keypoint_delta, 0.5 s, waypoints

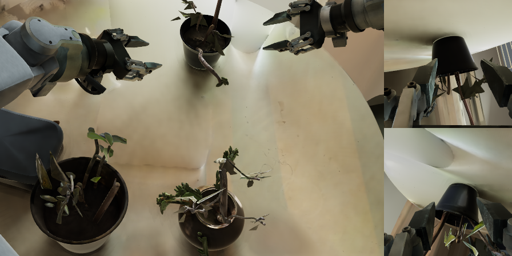R 246 756 751, -68 68 27, 2 39 -92, 50. L 15 773 689, 65 54 54, -53 -19 83, 51. Camera 845, 10 82 56, 99 -12 0

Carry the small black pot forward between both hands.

R470521502500503494501499502 L525510513503500496498498503
